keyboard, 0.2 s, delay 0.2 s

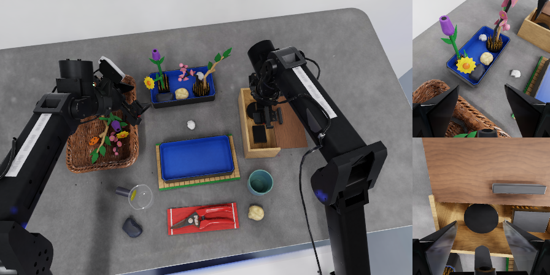R 150 683 356, -1 99 10, 7 11 -99, 66. L -174 609 347, 51 70 50, 69 0 -72, 69. Camera 743, 0 93 36, 100 0 0

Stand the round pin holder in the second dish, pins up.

R> f3 k1
